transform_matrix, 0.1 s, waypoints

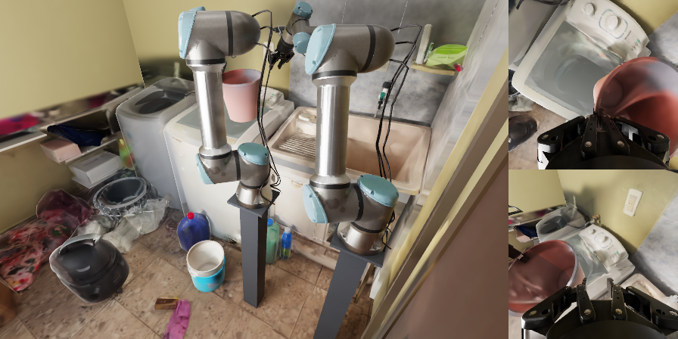R 534 397 1191, 32 52 -79, 84 -54 -2, 46. L 366 634 1129, 21 -13 -97, 47 -86 22, 6. Camera -656 -177 1442, 71 42 -56, 51 -86 0
right matrix: 0.438 0.841 0.318 0.534 0.661 -0.541 0.520 0.397 0.610 -0.018 -0.792 1.191; gripper: 0.046
left matrix: 0.857 0.470 0.211 0.366 0.501 -0.856 -0.128 0.634 0.120 0.215 -0.969 1.129; gripper: 0.006

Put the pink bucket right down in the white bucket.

right matrix: 0.438 0.841 0.319 0.534 0.660 -0.541 0.520 0.398 0.610 -0.018 -0.792 1.192
left matrix: 0.855 0.473 0.213 0.245 0.504 -0.854 -0.129 0.662 0.121 0.218 -0.969 1.127; gripper: 0.000
